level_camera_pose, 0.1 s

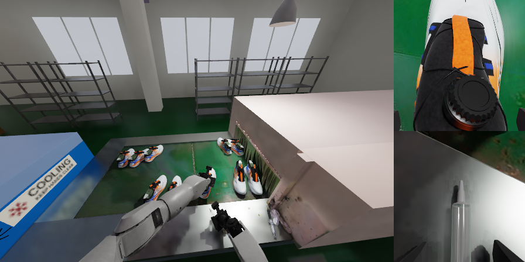R 107 890 333, -35 76 54, 84 0 54, 49. L 69 840 563, 18 84 52, 93 3 -37, 89. Base. Camera 938, -1 54 84, 100 2 0
R527723333465576554584500554049 L517710391518584552593503463089 B500500500

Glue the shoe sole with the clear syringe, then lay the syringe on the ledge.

R527716333464576555584500555051 L518703389519584551593502463090
